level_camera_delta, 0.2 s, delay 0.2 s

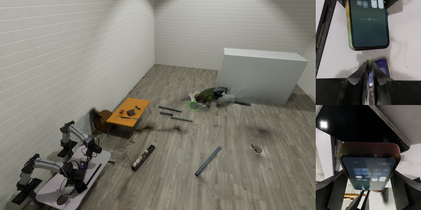R -671 1289 767, -1 98 17, -100 -1 -3, 72. L -663 1272 884, -29 64 -71, -92 -38 3, 9. Camera 1611, 0 56 83, 100 0 0

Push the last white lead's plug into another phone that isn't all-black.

R500499500500500500483 L499500492500500500491
